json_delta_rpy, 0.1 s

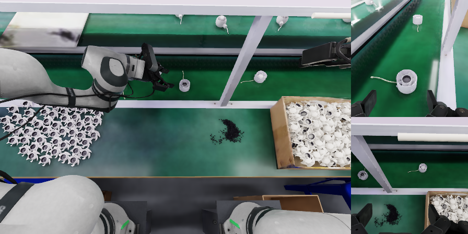R 353 -305 415, 52 -1 -86, -2 -100 -1, 89. L 568 34 74, 20 -79 -58, -96 -26 2, 81. Camera 76 27 720, 43 -2 -90, -1 -100 2

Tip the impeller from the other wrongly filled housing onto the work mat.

{"left": {"position": {"x": -0.5, "y": -7.1, "z": -2.2}, "rotation": {"roll": -0.2, "pitch": 0.0, "yaw": -0.4}}}
